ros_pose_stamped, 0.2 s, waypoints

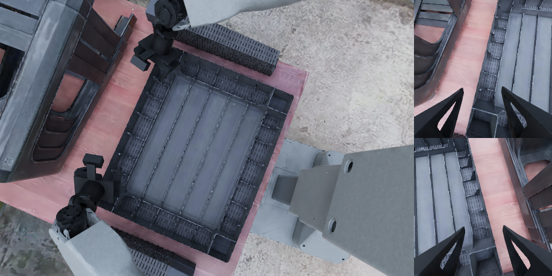R 650 -192 130, 21 55 -81, 95 -30 4, 72. L 676 125 134, 13 -57 -81, -99 -16 -5, 73. Camera 397 37 967, 4 -11 -99, -95 -32 -1
right_pose: {position: {x: 0.6495, y: -0.1916, z: 0.1298}, orientation: {x: -0.763, y: -0.568, z: -0.260, w: 0.169}}
right_gripper: {position: 0.0725}
left_pose: {position: {x: 0.6757, y: 0.1249, z: 0.1338}, orientation: {x: 0.719, y: -0.624, z: 0.246, w: 0.182}}
left_gripper: {position: 0.0733}

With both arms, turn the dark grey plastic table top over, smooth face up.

right_pose: {position: {x: 0.6608, y: -0.1827, z: 0.1203}, orientation: {x: -0.744, y: -0.601, z: -0.235, w: 0.175}}
right_gripper: {position: 0.0736}
left_pose: {position: {x: 0.6843, y: 0.1152, z: 0.1233}, orientation: {x: 0.696, y: -0.657, z: 0.222, w: 0.190}}
left_gripper: {position: 0.0742}
